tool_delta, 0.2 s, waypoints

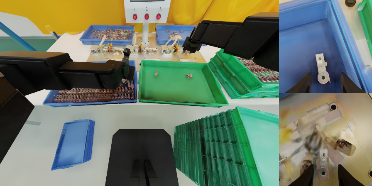R 355 340 550, 25 85 46, 88 0 -47, 31. L -62 350 333, 15 79 59, 97 0 -24, 37. Base. Camera 379, 0 87 50, 100 0 0

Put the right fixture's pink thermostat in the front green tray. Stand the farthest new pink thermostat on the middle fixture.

R500500500499499500499 L500500500501501501499 B500500500
